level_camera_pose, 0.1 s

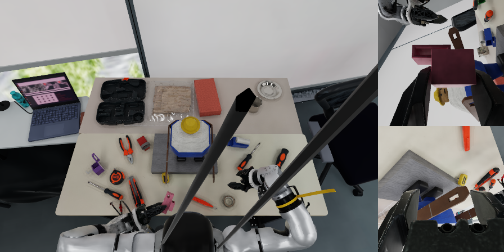R 170 800 221, -53 83 18, -62 -24 -75, 55. L -89 823 133, 93 -6 37, -10 91 40, 32. Camera 981, 0 87 49, 100 0 0
R542700305447583518438476425055 L478706283593494537490591540032

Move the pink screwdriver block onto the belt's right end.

R535696303449586508446475419054 L478706284596495529489586549000
